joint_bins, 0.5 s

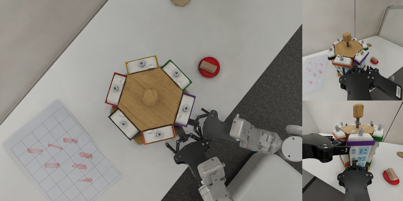R joints 13 13 -30 -78 19 9 -1, 584 -48 100, 88 40 -26, 41 -91 1, 0. L joints -22 9 36 -87 -25 29 14, 592 -7 179, 87 -36 -34, -39 -92 0, 0. Camera 650 35 951, 6 -7 -100, -77 -64 0

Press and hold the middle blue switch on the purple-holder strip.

134 125 128 136 128 127 129 0 128 128 128 128 128 128 128 0
